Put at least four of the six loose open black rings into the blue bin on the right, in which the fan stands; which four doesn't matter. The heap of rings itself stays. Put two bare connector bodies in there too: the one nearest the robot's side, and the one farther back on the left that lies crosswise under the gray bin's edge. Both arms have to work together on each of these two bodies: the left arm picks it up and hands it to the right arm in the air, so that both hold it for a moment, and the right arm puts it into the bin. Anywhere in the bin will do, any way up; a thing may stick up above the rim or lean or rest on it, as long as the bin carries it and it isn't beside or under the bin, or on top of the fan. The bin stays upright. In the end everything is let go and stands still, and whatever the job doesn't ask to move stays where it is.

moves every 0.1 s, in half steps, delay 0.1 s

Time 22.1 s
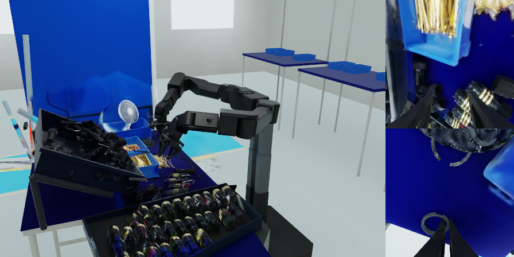C521 R452699742499600500418500557005e477620810 L465673610453587484577549541048e560622603

R504464500 L481518468497502512500
R496436498501488503500 L481516468498502514500
R483412495500476511505 L481516473498502514500
R474426494497484512500 L494514478500500506500
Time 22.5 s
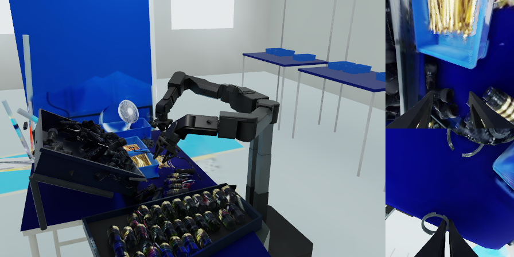C521 R455696743503600503415501552004e477619810 L459675606444581484573558536048e560624602

R476434495498484510500 L493516475499500508500
R475432498502474512500e517450496 L482514469497504514500
R464420494500470515500e518442492 L483524467499504513500
R461420495503470514500 L480524464497502514500
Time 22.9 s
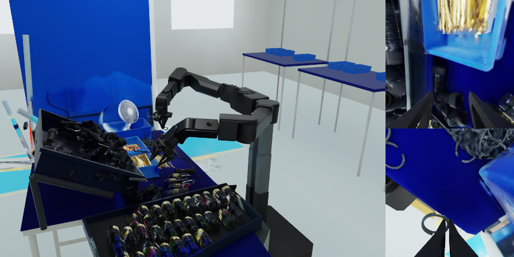C521 R453683741496600505405495531004e480611810 L455676602435574484568566531048e560626602

R452440496505470513500 L475528462497500512500
R440450493503472514500 L472534463498502510500
R429458488501472513500 L468540463497500507500
R423464488501472513500e498476462 L464546477498500504500
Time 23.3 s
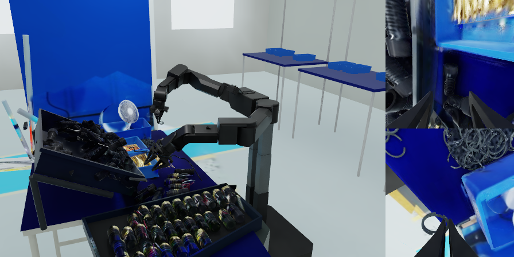C521 R445675741487599508401487503004e480606806 L449678594426566484561574528048e558629602

R420468484499474513500e494478456 L465550481
R423470492504476512500 L470546479
R443472496499490508500 L482534480499498497500
R453476498497494507500 L490530483
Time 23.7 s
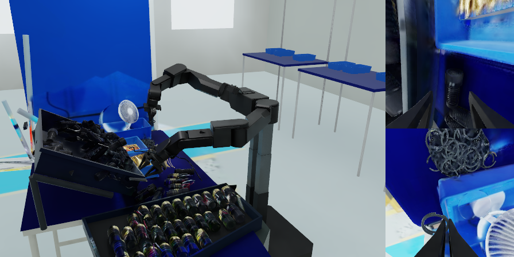C521 R433671738479598507404481481004e479604798 L441684591425564485559576527048e551632606

R460484497500486506500 L493528486
R464486492500488504500 L492530493
R469486492498492504500 L493526497
R474486494497494503500 L494524498
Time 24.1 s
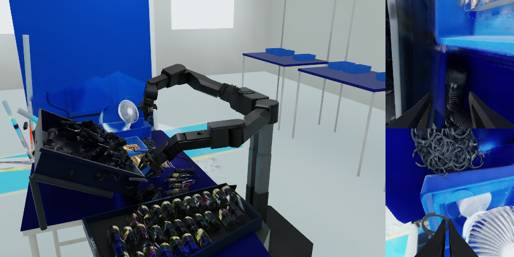C521 R427670737475597507407478470004e478604795 L439685589425564484559576528048e548633607

R481486499 L499522497
R484488498497498503500 L499522497
R483488495498496504500 L498522499
R483488493497494501500 L496524498
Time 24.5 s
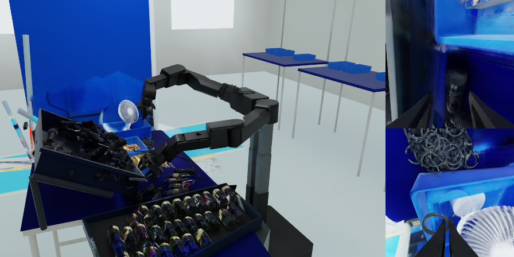C521 R424669737473596506409477467004e477605793 L438686588425564484559576528048e547633608

R481488494497494501500 L496524500
R484488498 L497522501
R490490498 L500520500
R494490498 L502518501
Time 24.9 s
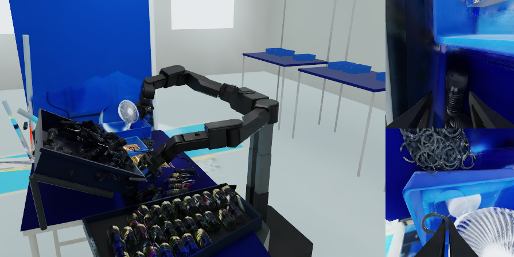C521 R422669736473596506410477463004e477605791 L437687588425564484559576528048e545633609

R495490496 L504518502
R496492498 L503518503
R498492499 L503518503
R500494500 L501514503
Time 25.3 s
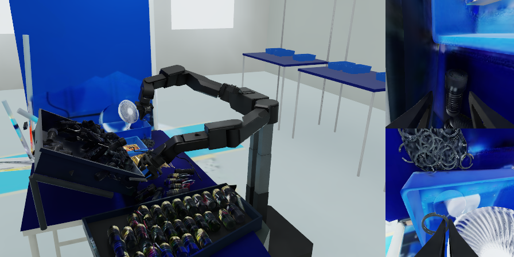C521 R421669736473596505410476464004e477605791 L437688587425564484559576528048e545633609

R498494499 L498506504
R500496500
R500496500
hold
